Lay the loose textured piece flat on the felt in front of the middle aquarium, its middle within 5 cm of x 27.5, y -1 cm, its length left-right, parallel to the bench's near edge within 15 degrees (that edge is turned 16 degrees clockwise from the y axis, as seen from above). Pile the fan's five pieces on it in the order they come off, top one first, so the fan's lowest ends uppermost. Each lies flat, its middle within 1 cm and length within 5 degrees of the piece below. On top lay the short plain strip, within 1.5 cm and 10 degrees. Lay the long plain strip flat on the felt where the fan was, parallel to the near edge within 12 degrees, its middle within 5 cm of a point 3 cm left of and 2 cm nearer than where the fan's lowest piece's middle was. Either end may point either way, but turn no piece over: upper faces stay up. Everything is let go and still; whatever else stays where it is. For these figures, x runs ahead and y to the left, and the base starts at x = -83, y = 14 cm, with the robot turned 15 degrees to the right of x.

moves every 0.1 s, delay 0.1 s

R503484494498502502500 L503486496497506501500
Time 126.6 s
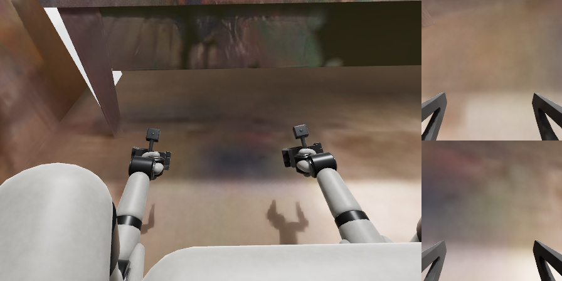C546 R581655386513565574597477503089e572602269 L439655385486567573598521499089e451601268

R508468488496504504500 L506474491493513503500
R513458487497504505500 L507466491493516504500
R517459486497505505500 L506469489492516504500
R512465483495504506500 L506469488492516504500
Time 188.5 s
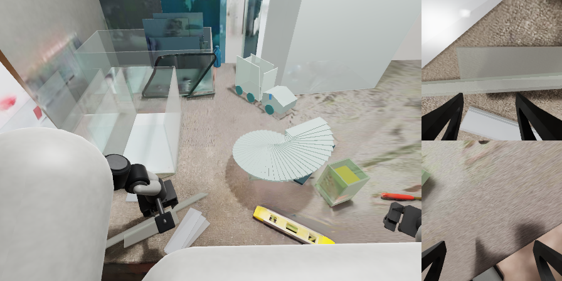C546 R625640307522591535585500448089e575607229 L461655325501600500408501460054e415557265

L515499488500521499500
L515499488500521499500
L515498489501520499500
L515498489501520499500
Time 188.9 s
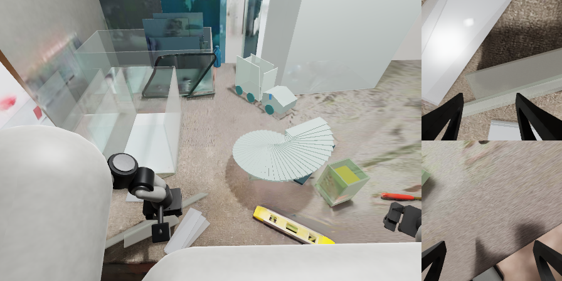C546 R625640307522591535585500448089e575607229 L466655320502600500401502488054e416558267

L515499488500520499500
L515499488500520499500
L515499489500521499500
L510499493500512499500
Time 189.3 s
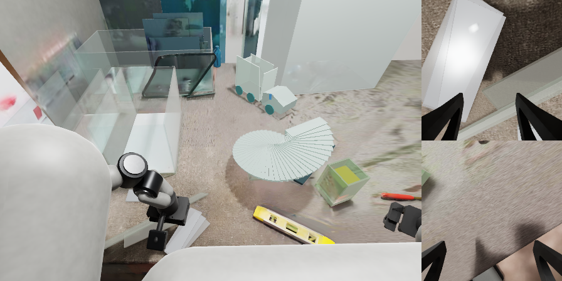C546 R625640307522591535585500448089e575607229 L471655316502600499401502517054e417560268

L510500494500510500500
L509500493500512500500
L511500491500513499500
L508500495500508499500
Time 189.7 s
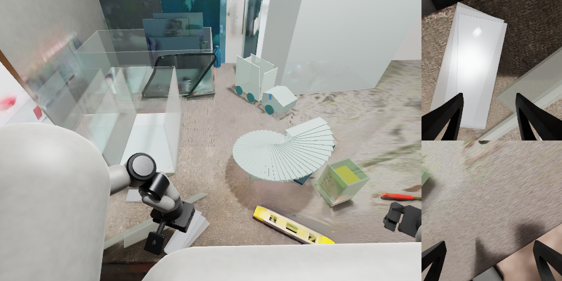C546 R625640307522591535585500448089e575607229 L474655314502600499406502533054e418562269

L506502495500506499500
L506503494500508499500
L506503493499507500500
L507505493499504500500
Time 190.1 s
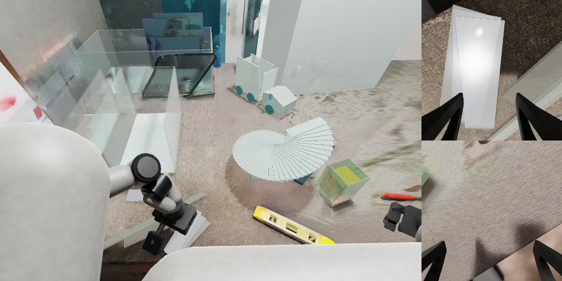C546 R625640307522591535585500448089e575607229 L475655313502600500410502543054e419563269

L504507496
L501505496
L501503496
L500502497
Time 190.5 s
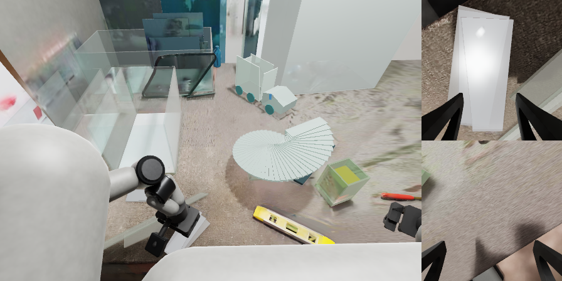C546 R625640307522591535585500448089e575607229 L477656313502600500411502545054e420565270

L501502497
L500502496
L500502496
L500502497
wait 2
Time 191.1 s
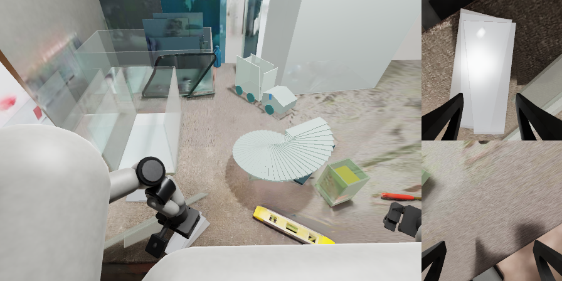C546 R625640307522591535585500448089e575607229 L477657312503600499411503545054e420565270

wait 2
L501500502
L502501505501501501500
L503501507
L503501506
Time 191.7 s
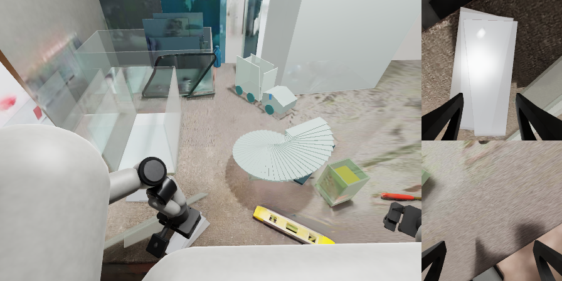C546 R625640307522591535585500448089e575607229 L478658312502600499411503546054e421566270

L501502506501500501500
L500502506
L500502505
L500501504
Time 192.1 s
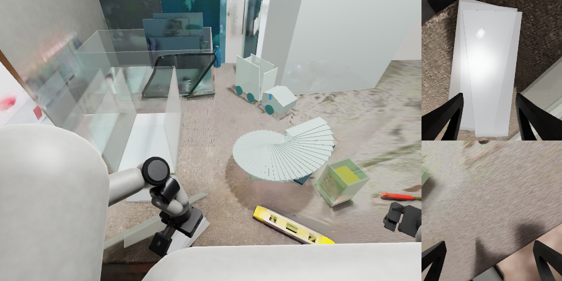C546 R625640307522591535585500448089e575607229 L478659314502600500411502546054e422568271

L500501502
L500501501
L499501501
L499501502
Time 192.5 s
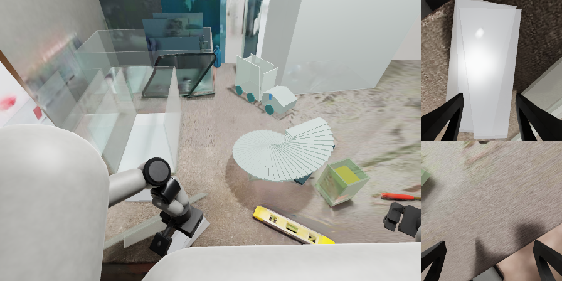C546 R625640307522591535585500448089e575607229 L478660314501600500411501546054e422568271

L500501502
L501501502
L500500500
L500500500
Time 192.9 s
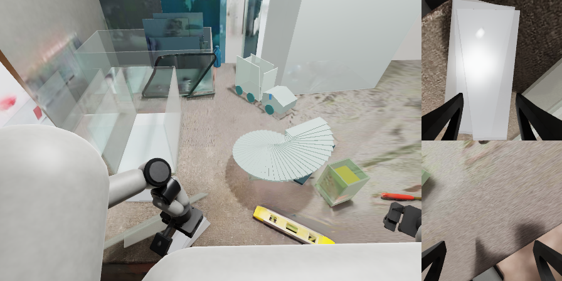C546 R625640307522591535585500448089e575607229 L478660314501600500411501546054e423569271

hold
hold
hold
L500499501
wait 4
L500499500500500500473
L500499500500500500473
L499499501500501500485
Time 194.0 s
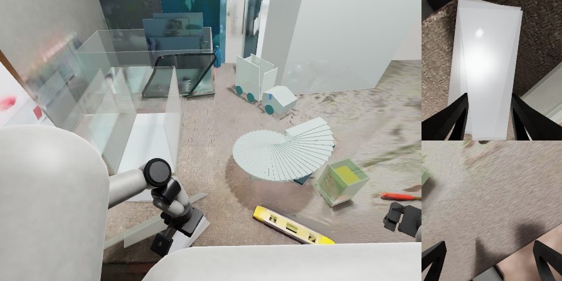C546 R625640307522591535585500448089e575607229 L479660314502600499411502546042e423569271

L499499501500501500486
L498499501501500501486
L498499501501500501486
L499495501
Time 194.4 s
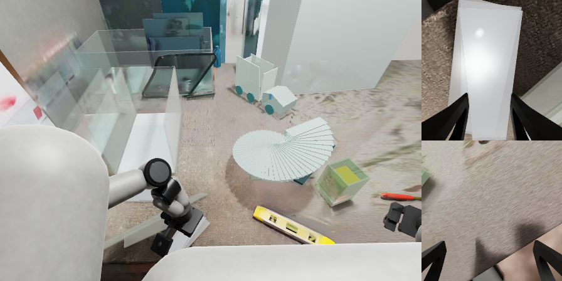C546 R625640307522591535585500448089e575607229 L479660314502600500411502546042e423569271

L499490501
L496486503500496500490
L496483507500492500490
L491486510501486500490
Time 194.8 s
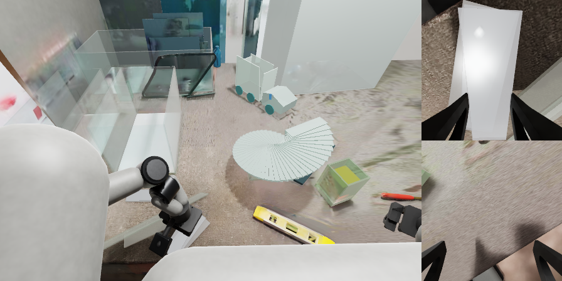C546 R625640307522591535585500448089e575607229 L478658313502600499410502543042e421567271

L488488513501482500490
L485491513500480501490
L486494514501480501490
L485497513501480501490
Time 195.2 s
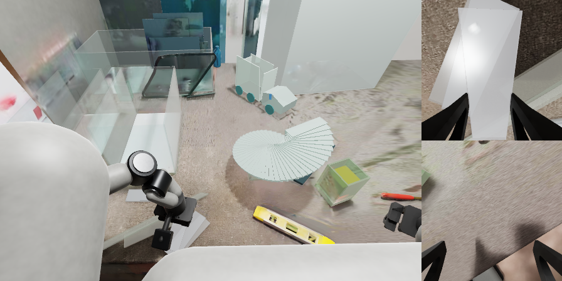C546 R625640307522591535585500448089e575607229 L475655317502600499402502519042e419562270

L484498511500479501490
L485498510499479500490
L486499510499480500490
L485499511500480501490
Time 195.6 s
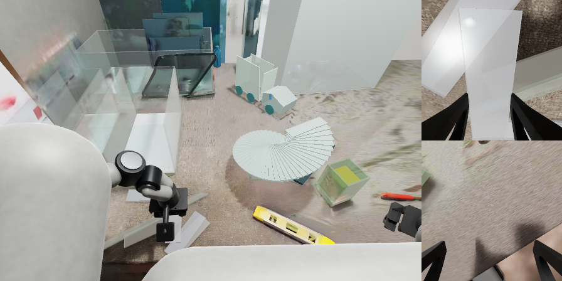C546 R625640307522591535585500448089e575607229 L469654323502600500401502486042e417559268

L485499510500479501490
L486498509500479500490
L487498510500480500490
L487498510500480500490
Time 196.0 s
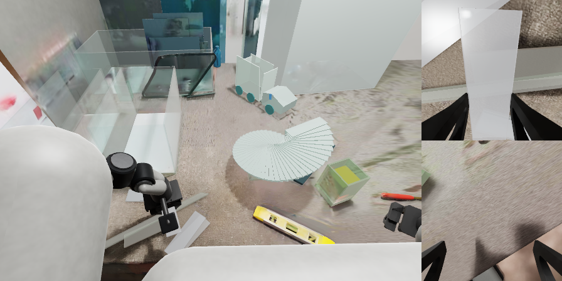C546 R625640307522591535585500448089e575607229 L464654326502600501408502461042e416558266

L488498510499480500490
L486498509499480500490
L486498510500480500490
L486499510500480501490
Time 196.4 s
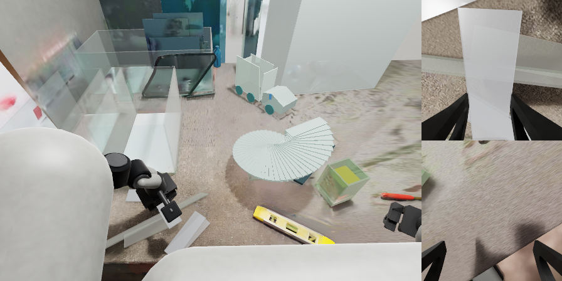C546 R625640307522591535585500448089e575607229 L459654330502600501423502436042e415558265

L487499510499479500490
L488498510500479500490
L488498510500480500490
L489498509499480500490
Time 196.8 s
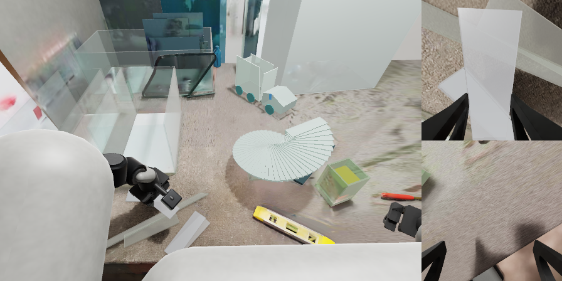C546 R625640307522591535585500448089e575607229 L453654334501600501446501416042e415558265

L489498511500480500490
L489499512500480500490
L491499510500480499490
L492501510500481499490
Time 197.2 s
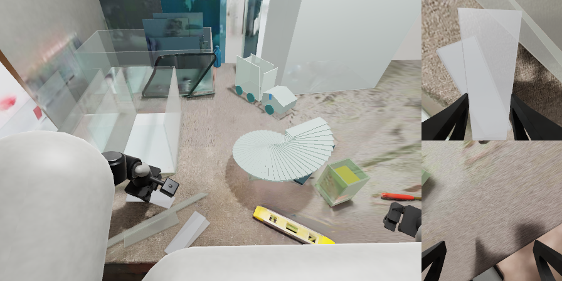C546 R625640307522591535585500448089e575607229 L447654338499600501472501404042e415559265

L493502509500483499490
L496502507500488499490
L498503505500492499490
L499504505500493499490
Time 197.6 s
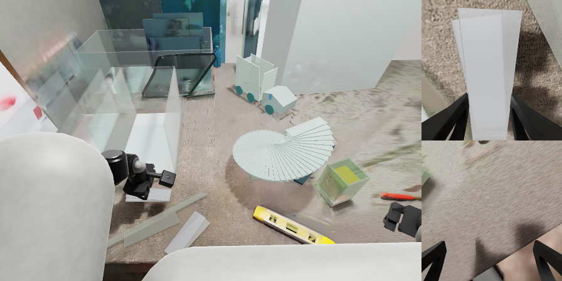C546 R625640307522591535585500448089e575607229 L443655341499600501492501400042e416562266

L499504505500493499490
L501502504500495499490
L502502503
L502503502
